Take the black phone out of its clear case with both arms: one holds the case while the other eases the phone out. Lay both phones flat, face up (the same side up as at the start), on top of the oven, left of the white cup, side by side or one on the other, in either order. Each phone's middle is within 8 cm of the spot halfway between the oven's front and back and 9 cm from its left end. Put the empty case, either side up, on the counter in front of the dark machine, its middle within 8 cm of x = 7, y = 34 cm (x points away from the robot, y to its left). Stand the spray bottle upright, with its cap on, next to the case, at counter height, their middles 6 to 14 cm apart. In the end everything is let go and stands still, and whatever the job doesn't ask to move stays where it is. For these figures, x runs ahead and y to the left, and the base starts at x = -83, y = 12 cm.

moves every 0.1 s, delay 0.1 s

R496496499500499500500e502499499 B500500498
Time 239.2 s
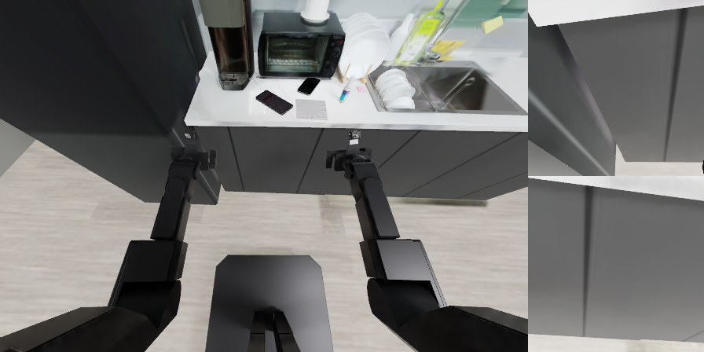C560 R574631352508553584599486500099e581607234 L437628351490550586599517502099e432607232

R486483497501496500500e507498498
R468469491503490500500e514496495
R453457481504484499500e523493491
R441453467503481500500e527491489
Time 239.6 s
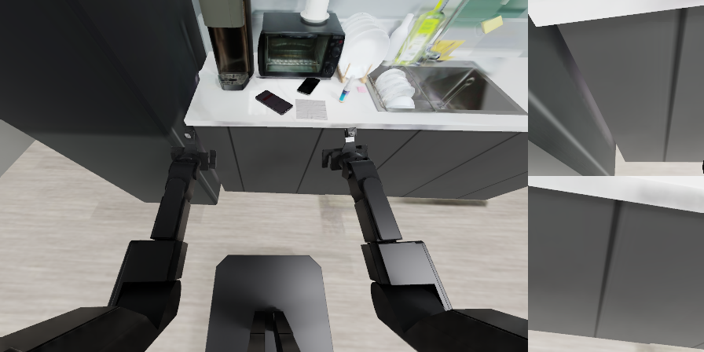C560 R565624349499553585599487509099e584607233 L437628351490550586599517502099e432607232

R430452453502477501500e529490488
R423454438501474503500e528489488
R427458427499474504500e528488488
R436463421496474505500e525488490
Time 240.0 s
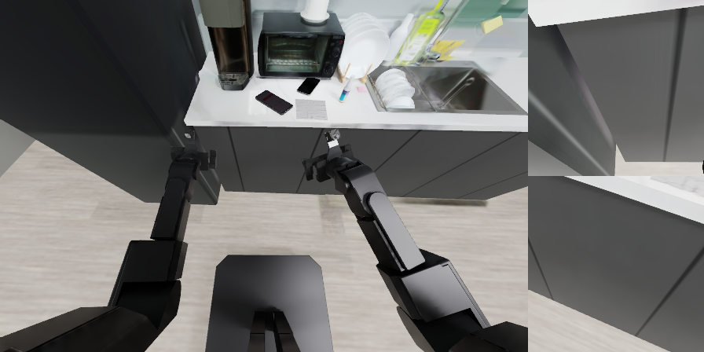C560 R538609329472554579592491539099e594603229 L437628351490550586599517502099e432607232

R449468425496477505500e521489492
R465473439497483504500e516491494
R479483459497489503500e510494496
R492490483500495501500e505497499
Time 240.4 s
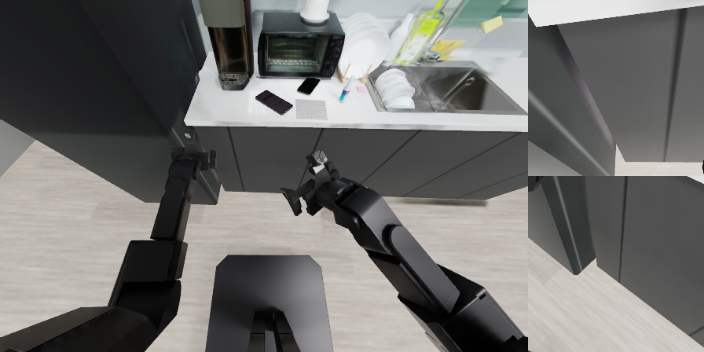C560 R520599303449557564578499563099e602599226 L437628351490550586599517502099e432607232

R499497495
R501500497
R501500498
R501500497
R501500498
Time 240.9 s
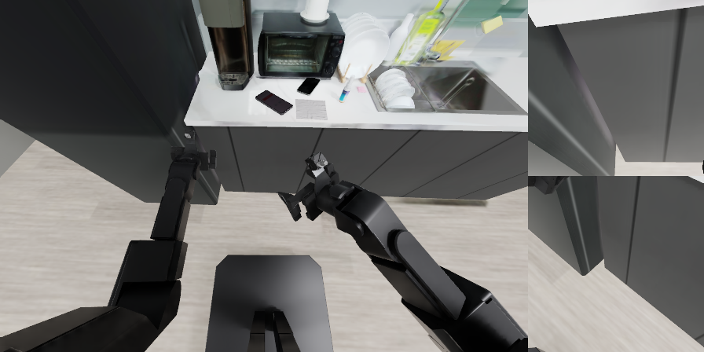C560 R519598300447557563576500565099e602599226 L437628351490550586599517502099e432607232

R500499498
hold
L501495493500501499500
L502491486500503499500
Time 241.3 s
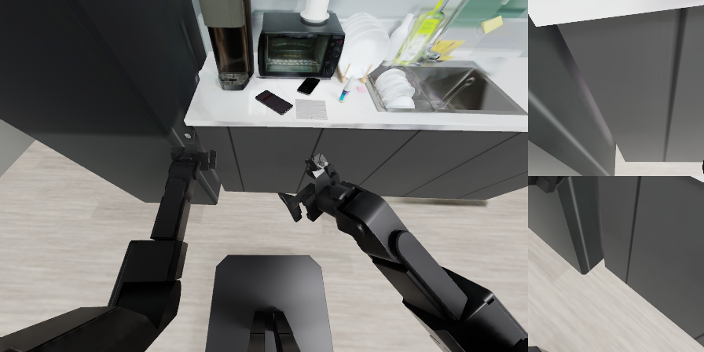C560 R519598300447557563576499565099e603599226 L437629351490551586599517502099e431607231

L506479469500506497500
L504468456500507497500
L503458451502507498500
L506455451503508497500
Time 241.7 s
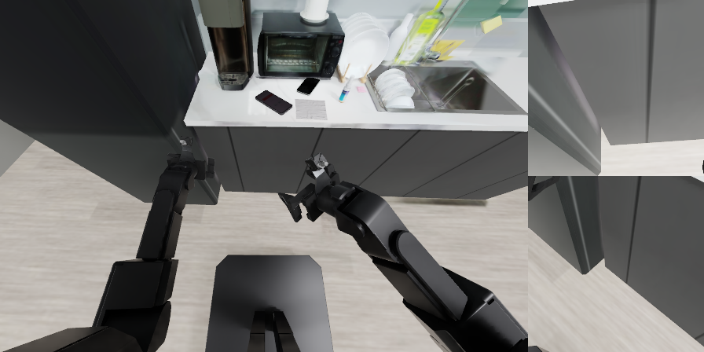C560 R519598300446557563576500565099e603599226 L440623335501556583599510492099e427606218

L507454450504509497500
L506456449503509497500
L506457449502509497500
L508457451502509498500
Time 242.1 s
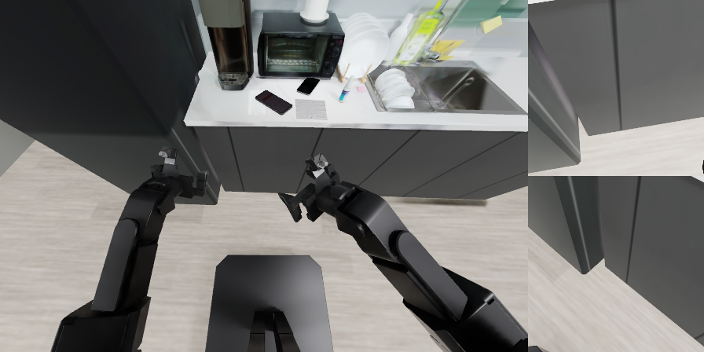C560 R519598300446557563576500565099e603599226 L443611317514555582598504481099e421601203

L507462458502508499500
L506468465502507499500
L504477477502504499500
L503483485502503500500
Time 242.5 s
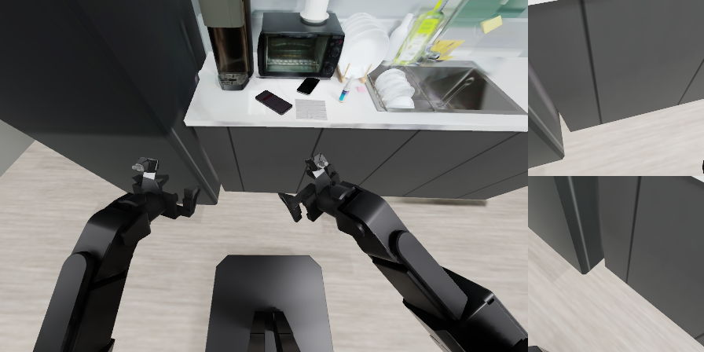C560 R519598300446557563576500565099e603599226 L445600300524555580596500471099e415594189

L503488493
L501492496
L501494498
L501494497
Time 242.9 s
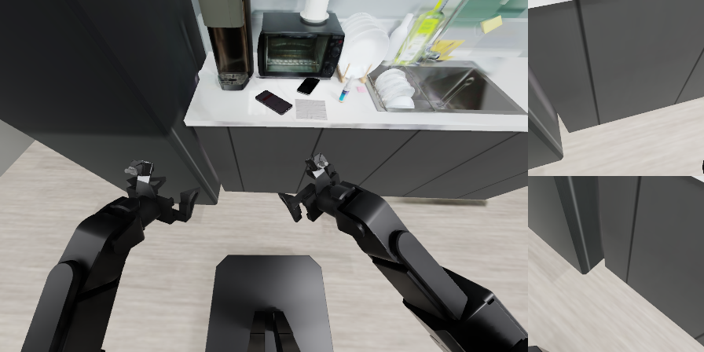C560 R519598300446557563576500565099e603599226 L446599299525554580595500470099e414592187

L501494498
L502494498
L501496499
L501498499
hold
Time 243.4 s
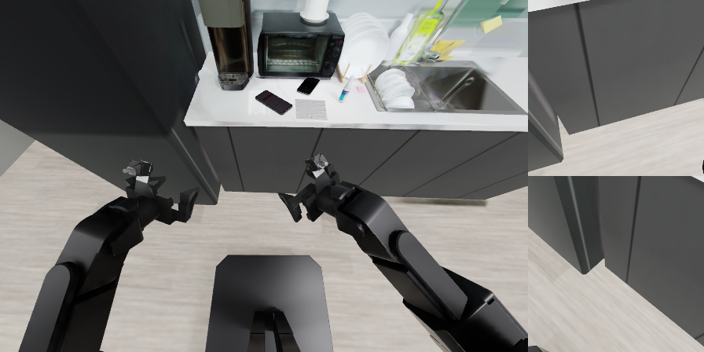C560 R519598300446557563576500565099e603599226 L446597299525553581595500470099e414592187

B505498500
B509497501
B514496502
B518495502
B519494502
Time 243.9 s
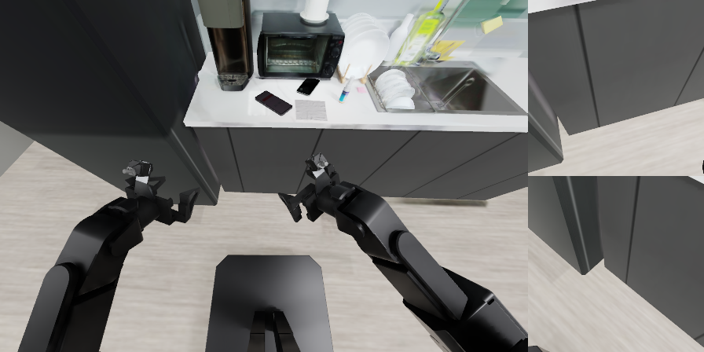C560 R519598300446557563576500565099e603599226 L446597299525553581595500470099e414592187

B520494502
B519494502
B519494502
B519494502
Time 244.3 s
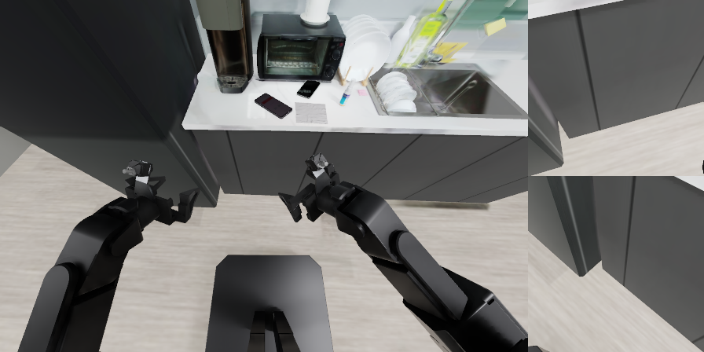C560 R515597302447557563577500564099e598598227 L443597301526553580595500468099e409592190

B519494503
B520494503
B520494502
B520494502
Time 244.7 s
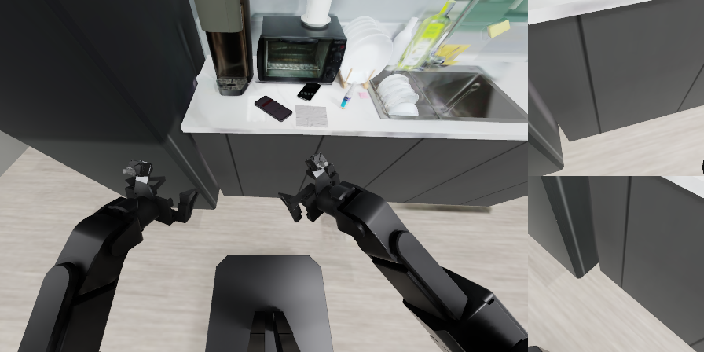C560 R520598300447557563577500564099e603599225 L448598300526553580595500468099e414592188

B520494502
B519494503
B519494503
B519494502
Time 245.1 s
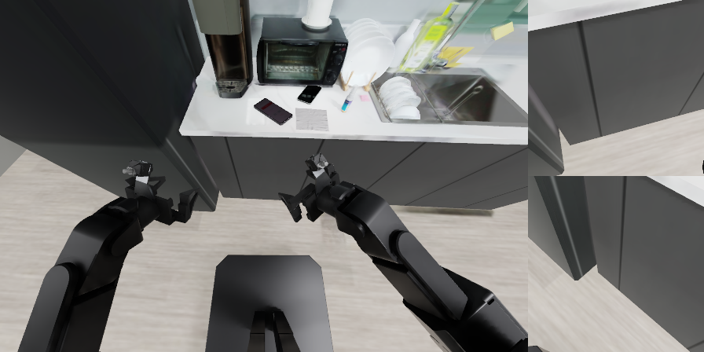C560 R519596301447557563576500565099e602597226 L446596300526553581595500469099e414590188

B519494502
B519494502
B519494503
B519494503
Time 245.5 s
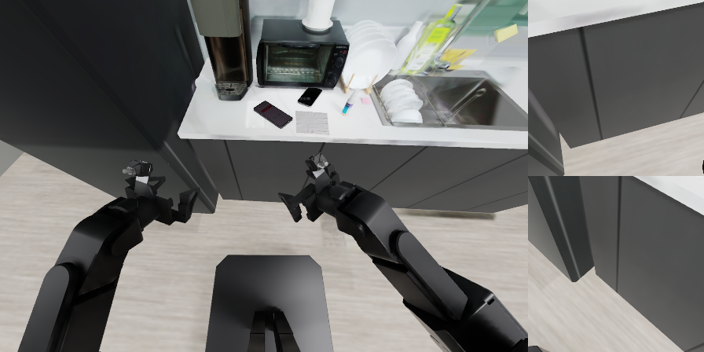C560 R516597301447557563576500565099e599598227 L443596301526553580595500469099e410591189

B519494502
B520494502
B520494502
B520494502
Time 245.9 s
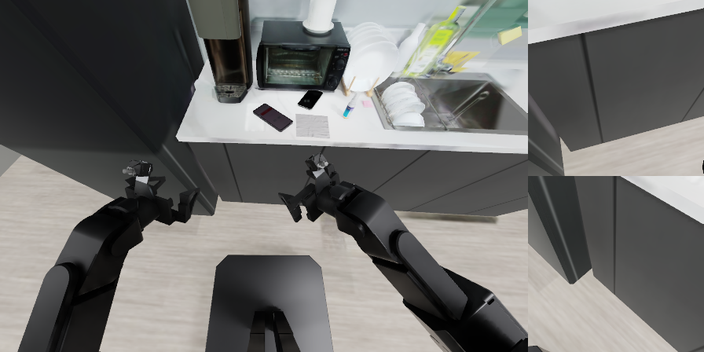C560 R516596302447557563577500564099e599597227 L444595301527553580595500468099e410590190

B520494503
B519494503
B519494502
B519494502
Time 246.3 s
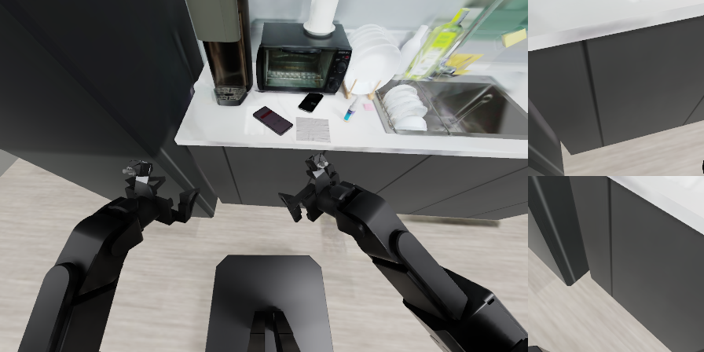C560 R520596301447557563577500564099e604597226 L448596301527553580595500468099e415590189

B519494502
B519494503
B520494503
B520494503
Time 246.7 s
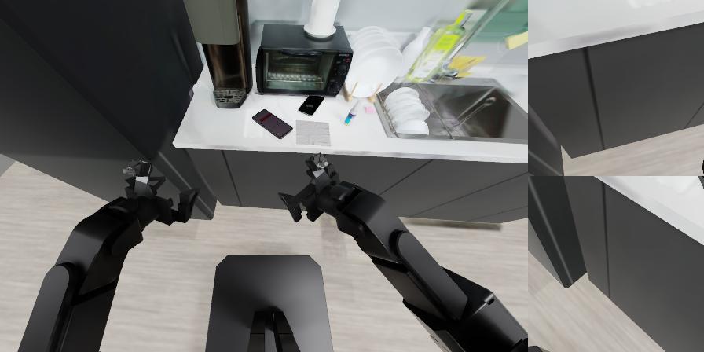C560 R518595303446557562576500565099e602596229 L445595302525553581595500470099e413590190

B520494502
B519494502
B519494502
B519494502
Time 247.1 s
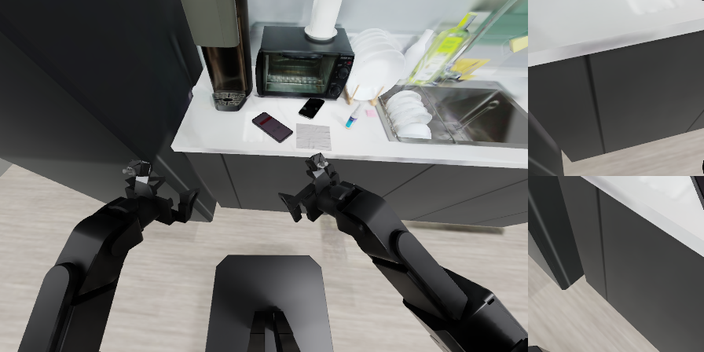C561 R518600299447557563576500565099e602601225 L446600298526553581595500469099e413595186

B519494503
B519494503
B519494503
B519494502
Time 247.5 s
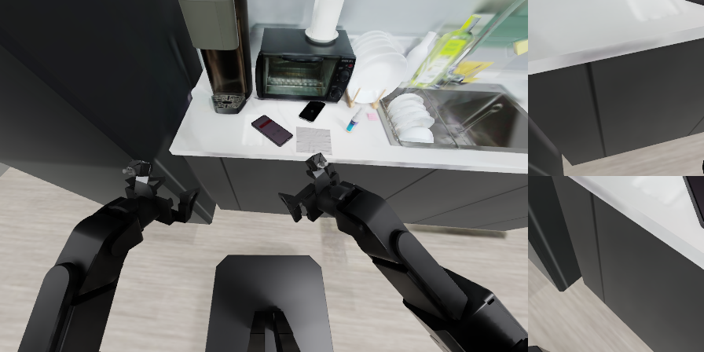C560 R521595301448557564577500563099e603596225 L448594302527553580594500467099e414589191

B520494502
B520494502
B520494503
B519494503
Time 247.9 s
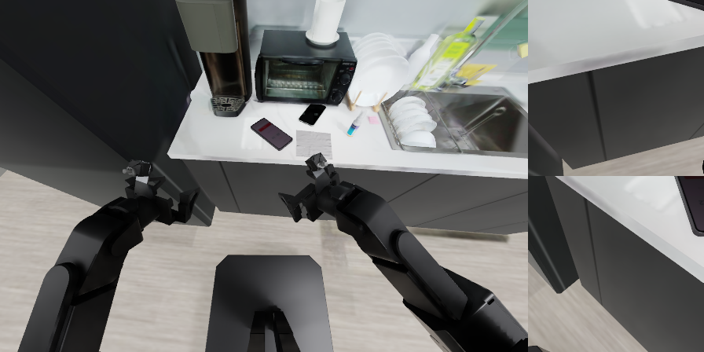C561 R522592300447557563576500564099e605593225 L449592299526553580595500469099e416587188

B519494502
B519494502
B519494502
B519494503
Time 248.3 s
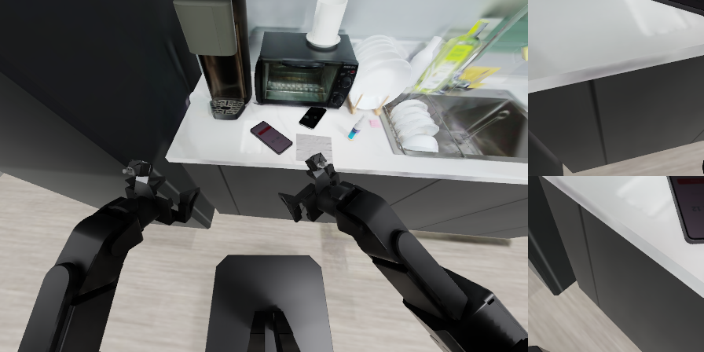C560 R520599300447557563576500565099e604600226 L448598299526553581595500469099e415593187

B519494503
B519494503
B519494502
B520494502
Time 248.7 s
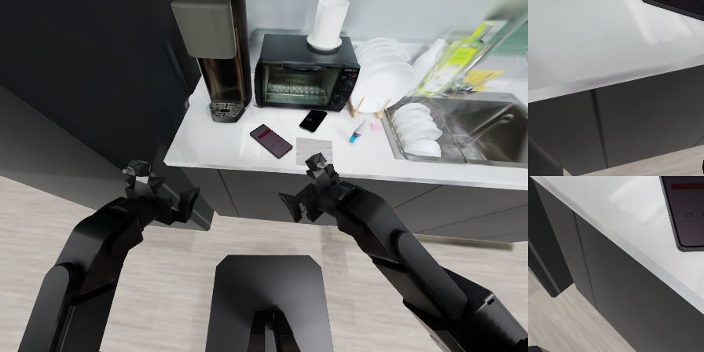C560 R518596301447557563576500565099e602597227 L445595300526553581595500469099e413590188

B520494502
B520494502
B520494503
B519494503
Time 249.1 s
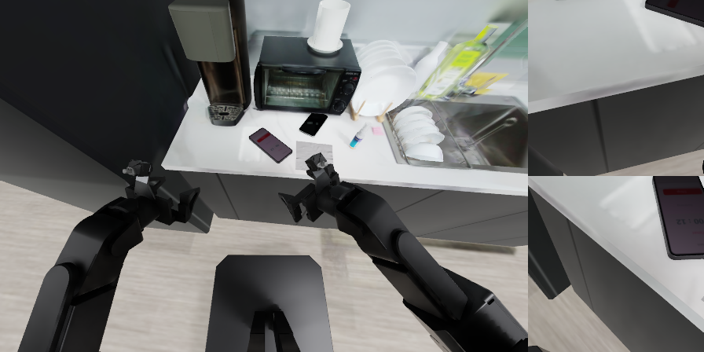C560 R518596301447557563577500564099e601597226 L446595300527553580595500468099e412590189

B519494503
B519494502
B519494502
B519494502
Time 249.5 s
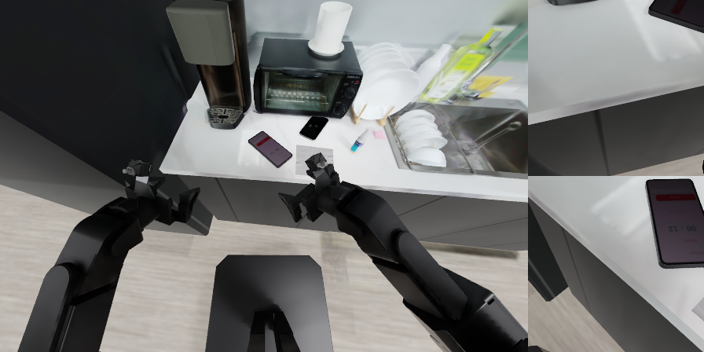C560 R522596300446557563576500565099e606597226 L449596299526553581595500469099e417590187

B519494502
B519494503
B519494503
B520494503
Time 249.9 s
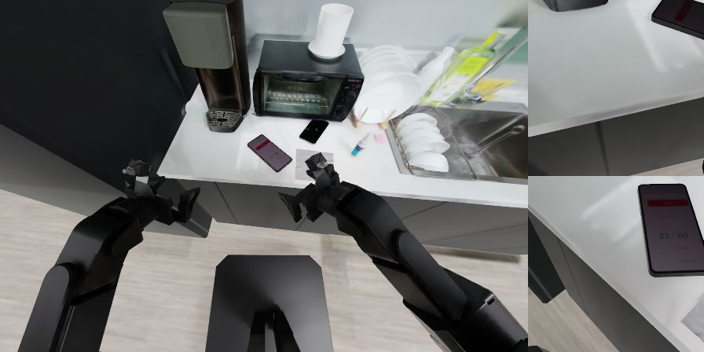C561 R518597299448557563577500564099e600598223 L445597299527553580595500468099e411591188

B520494502
B520494502
B519494502
B519494502
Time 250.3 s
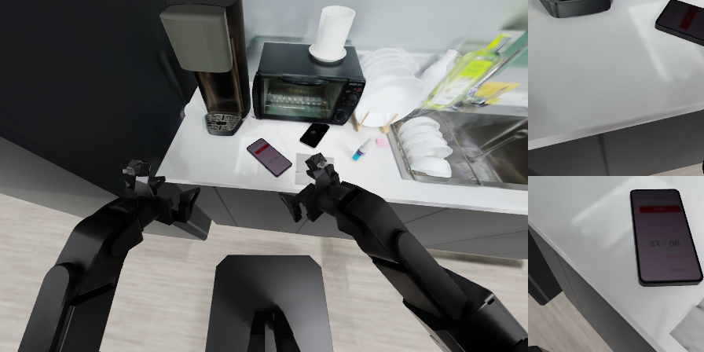C561 R515597299448557564577500564099e598598223 L443596299527553580595500468099e409591188

B519494502
B519494503
B519493503
B519493503
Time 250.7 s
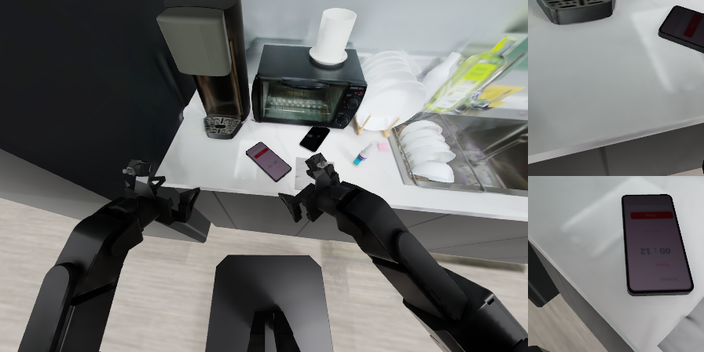C560 R518598303447557563577500564099e601599227 L446598302527553580595500468099e412592191

B519494502
B520494502
B520494502
B520494503
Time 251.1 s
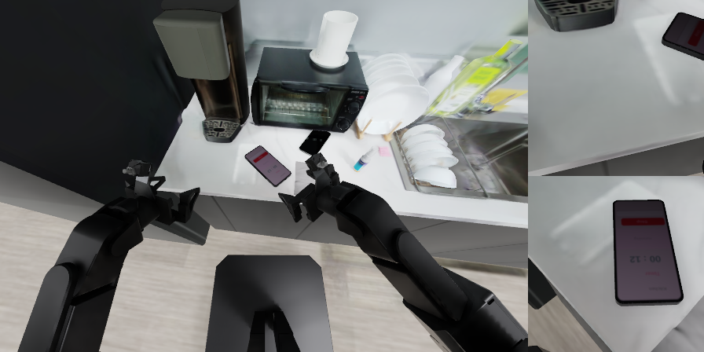C561 R519599300447557563577500564099e602600226 L446599300526553580595500469099e413593189

B520494503
B519494502
B519494502
B519494502
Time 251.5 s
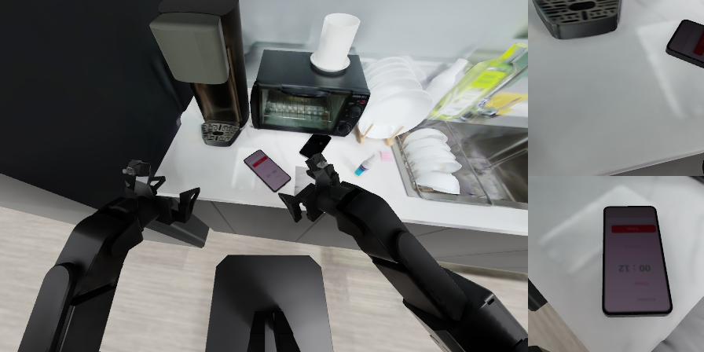C560 R520595300447557563577500564099e603596225 L448595299527553580595500468099e414590188

B519494503
B519494503
B519494503
B519494502
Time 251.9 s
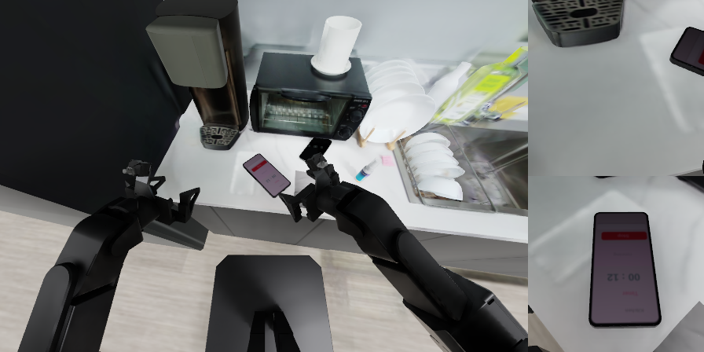C560 R523594299447557563576500565099e606595225 L450594298526553581595500469099e418589186

B519494502
B519494502
B515495502
B510496501
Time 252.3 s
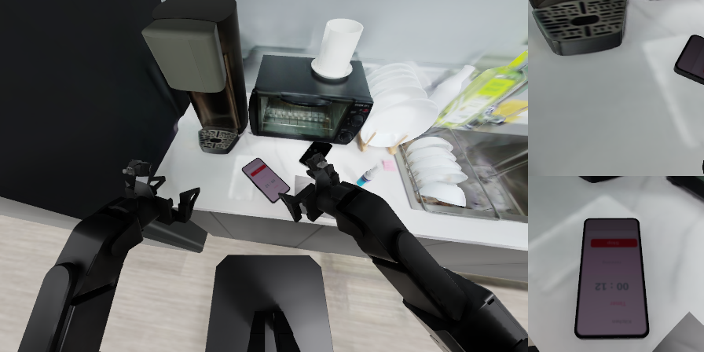C560 R515600299447557563577500564099e598601224 L443600299526553580595500468099e409595187

B505497501
hold
hold
hold
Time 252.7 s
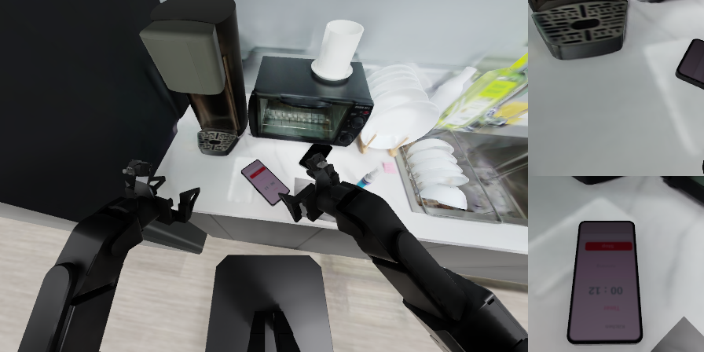C560 R515600299447557563577500564099e598602224 L443600298526553580595500468099e409595187

hold
R496505503499500499500
R492510506498500499500
R479522513495499497500
R469530521494500495500
R460535527493500495500
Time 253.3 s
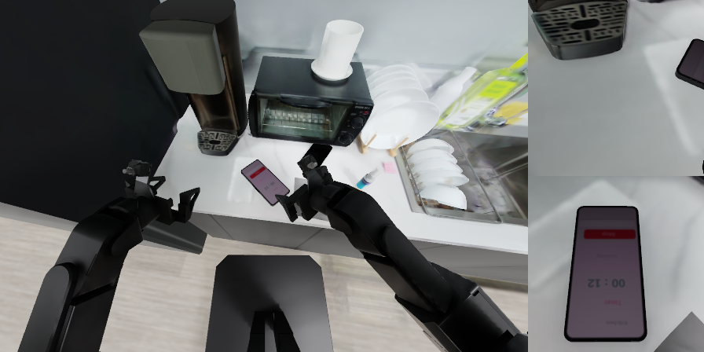C560 R512607301450562560576499564099e594603227 L443600298526553580595500468099e409595187

R459541526491499494500
R469537524493499495500
R478531519496499497500
R490524512497500498500
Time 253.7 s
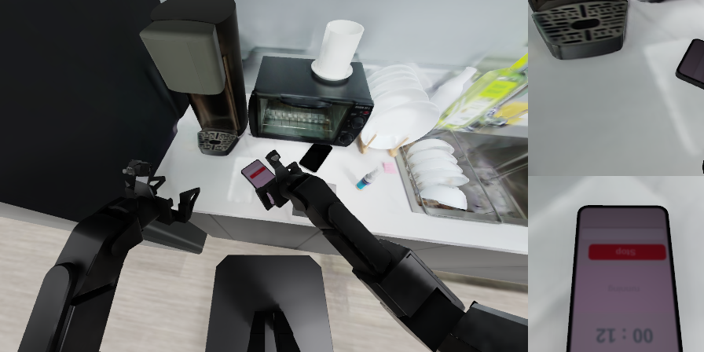C560 R499622311454571553576500565099e581608238 L443600298526553580595500468099e409595187

R494518508
R495507506
R495504504
R494500503
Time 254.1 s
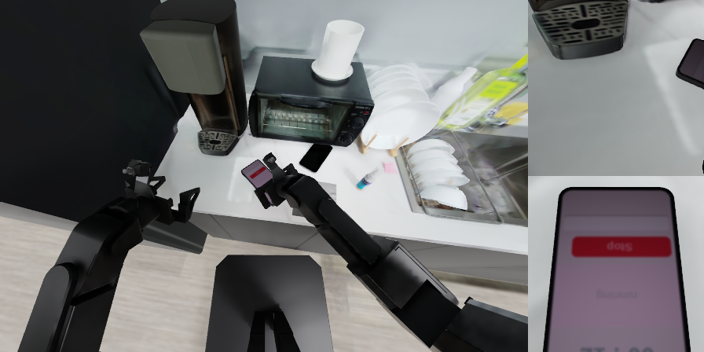C560 R499627313456573552576500565099e580608239 L443600298526553580595500468099e409595187

R495499503
R494497502
R494497502
R494497502
R494497502
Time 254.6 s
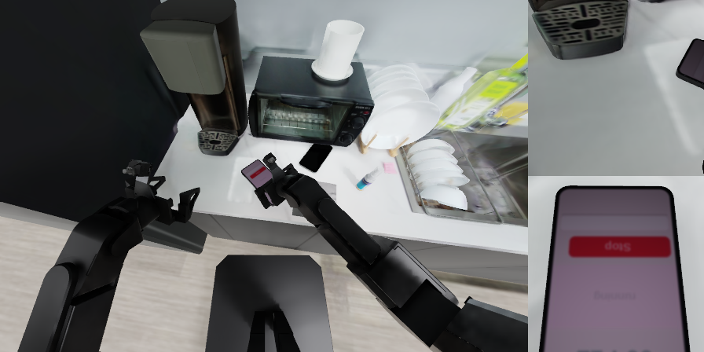C560 R499628313456573552576500565099e580608240 L443600298526553580595500468099e409595187

R495497501
R497499500
hold
hold
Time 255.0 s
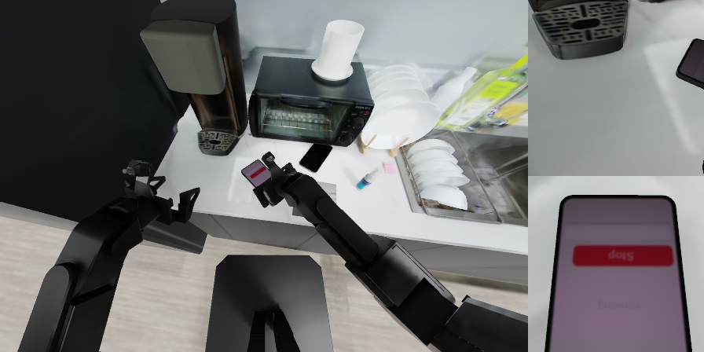C560 R498627314455573552576500565099e579608240 L443600298526553580595500468099e409595187

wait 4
R499502502
R498504504
R499507503
R500509501
R501509499
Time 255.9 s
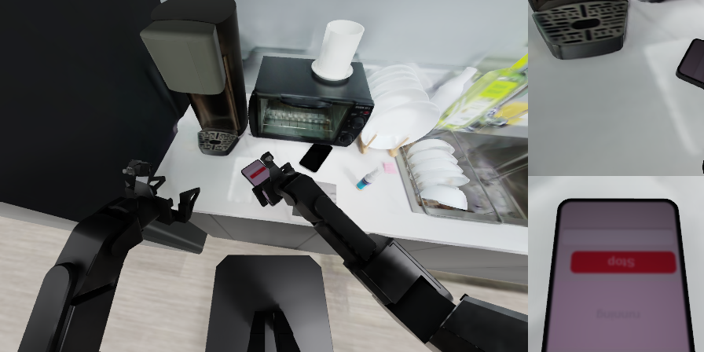C560 R497628315455572553576500565099e578608241 L443600298526553580595500468099e409595187

R501508498
R501506498
R501504497
R501503497500500500468
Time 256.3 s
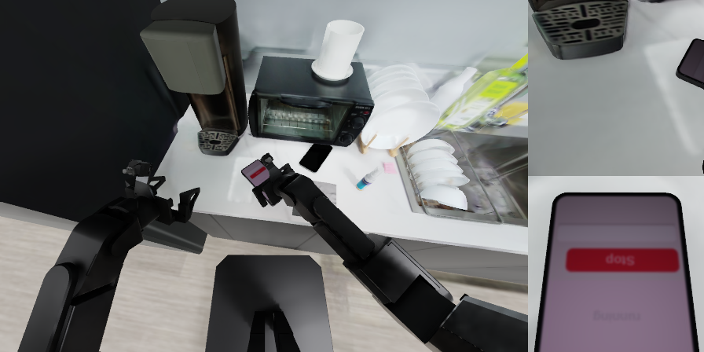C560 R497630315455572553576500565099e578608241 L443600298526553580595500468099e409595187

R501503498500500500468
R502503498499500499482
R502503498499500499486
R501502498500500500486
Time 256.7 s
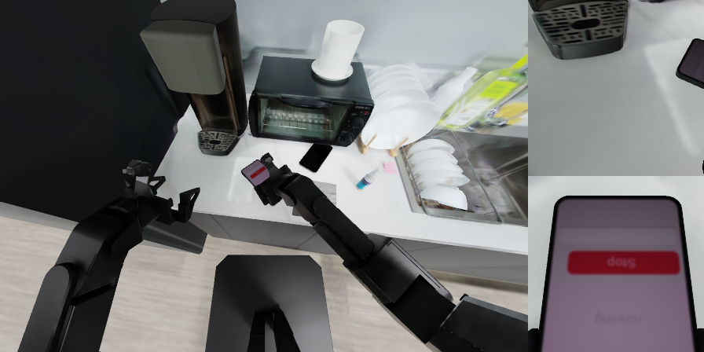C560 R497630316454571553576500565082e578608241 L443600298526553580595500468099e409595187

R501502499500500499486
R502501499
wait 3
R500495498
R500489497501500501490
R502474496502500502490
R504461494504501503490
R513442502507501506490
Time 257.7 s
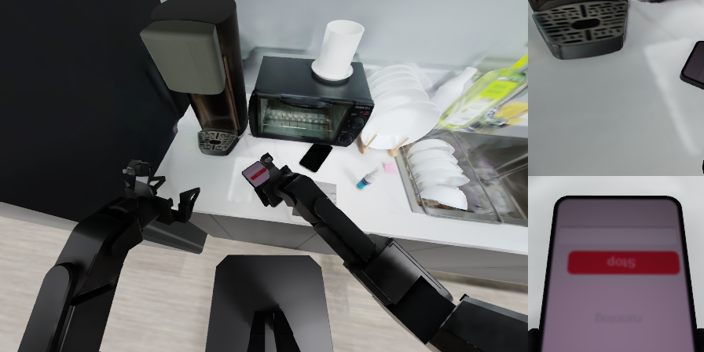C560 R497627313456573551576500565082e579608241 L443600298526553580595500468099e409595187

R525436508508502506490
R538433516509504506490
R539429519510504506490
R539425520511504505490
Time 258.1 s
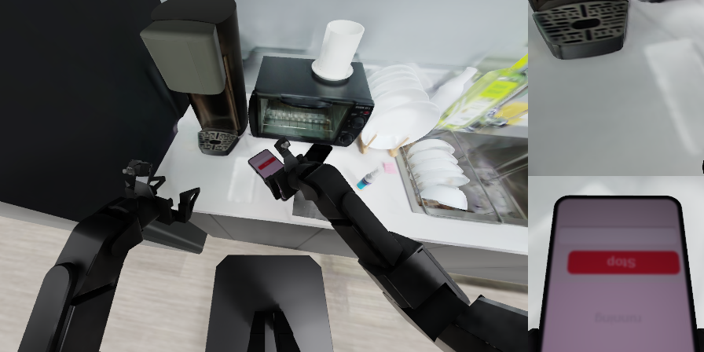C560 R506609314452569555577502564082e585606241 L443600298526553580595500468099e409595187

R538426517511504506490
R535431519510505505490
R532435520509505504490
R521443528508506503490
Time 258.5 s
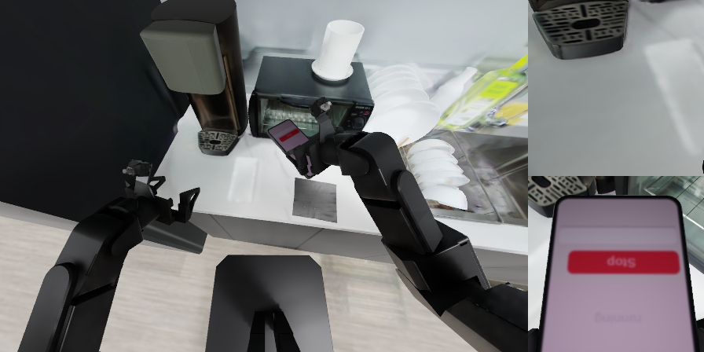C560 R521584321452561563581503559082e593599250 L443600298527553580595500468099e409595187

R515451532506508501490e505478543
R501464540502509501490e494477551
R491474546500509498490
R481488554497512498490
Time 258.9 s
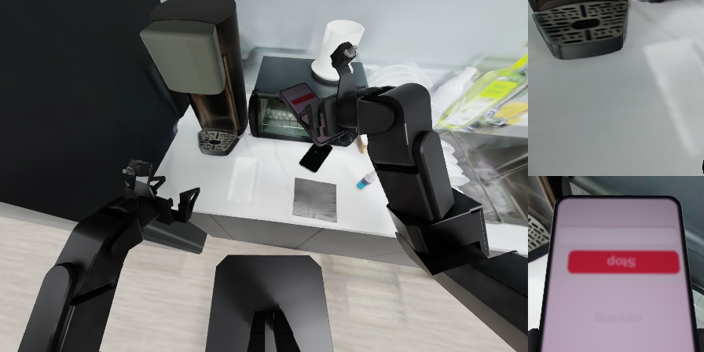C560 R525571334461560570587500549082e592592265 L443600298527553580595500468099e409595187

R467492557496511499490
R465496559494511499490e459471554
R472498562494513498490e463464551
R483501564494514496490
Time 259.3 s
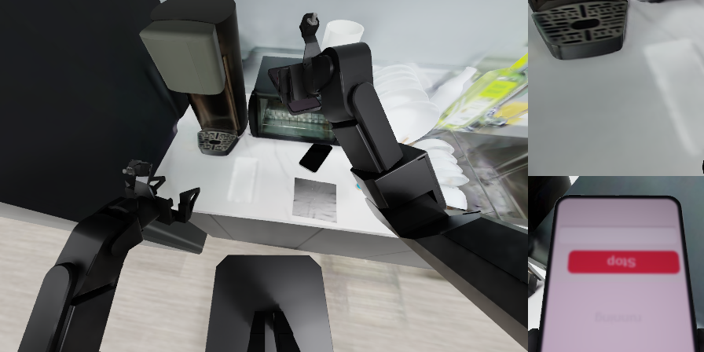C560 R514570356475566571595501533082e576585284 L443600298526553580595500468099e409595187

R484507563493516499490
R490512549495513499490
R494515535496508499490
R499515519498504500490e494490508
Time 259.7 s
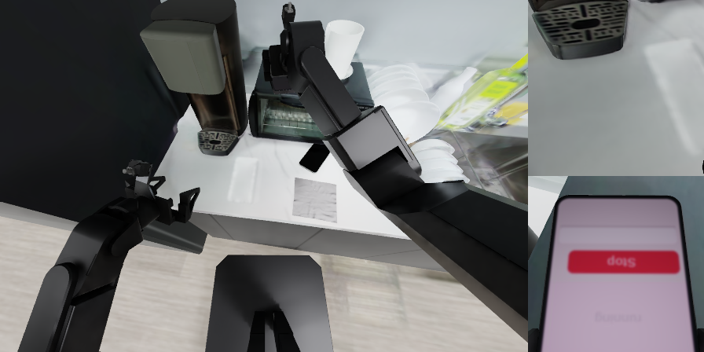C560 R509576379491572568599500513082e563575296 L442600298526553580595500469099e409595187

R499510510e500493505
R499504505
R500504504
R501505503
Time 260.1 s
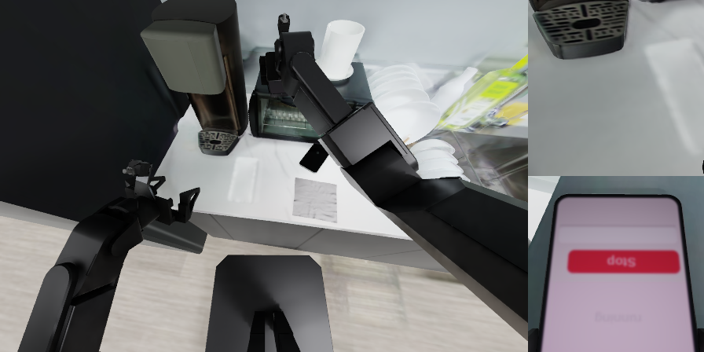C560 R508580381491572569599500513082e561574297 L443600298526553580595500468099e409595187

R502505502
R502504502
R502502502e503496502
R502503501e504496502
